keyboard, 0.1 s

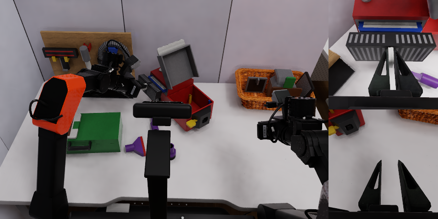R 306 650 578, -10 58 81, 99 -1 13, 23. L -83 726 843, 69 52 49, 58 0 -82, 7. Camera 859, 0 71 70, 100 0 0

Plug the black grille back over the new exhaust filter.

L> x7
